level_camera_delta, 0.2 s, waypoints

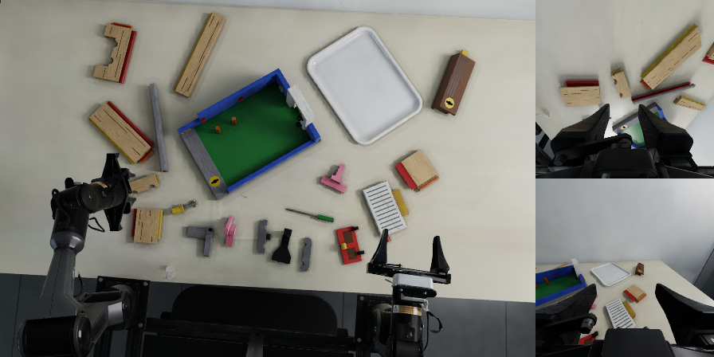R 292 1119 35, 14 14 98, 99 0 -14, 100. L -309 1210 152, 20 95 25, -1 -25 97, 49. Camera 1315, 0 99 14, 100 0 0

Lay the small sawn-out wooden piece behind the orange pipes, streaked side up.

L500534512479471487501
